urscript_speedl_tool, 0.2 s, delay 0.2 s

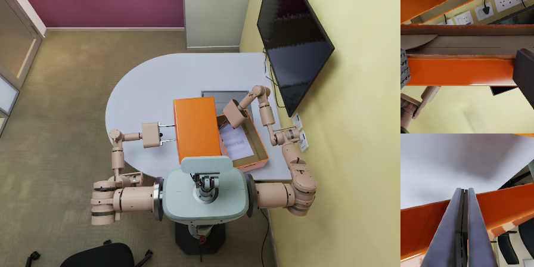R 146 1170 665, -54 80 -27, 43 -2 -90, 0. L -150 1169 629, 99 3 14, -12 -37 92, 81. Camera 1413, 1 88 47, 100 -1 0

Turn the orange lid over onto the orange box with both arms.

speedl(in_tool([0.051, 0.011, -0.023, -0.01, 0.08, 0.00]), a=5) # right
rq_move(255) # right
speedl(in_tool([0.012, -0.005, 0.059, -0.03, 0.04, -0.47]), a=5) # left
rq_move(0) # left
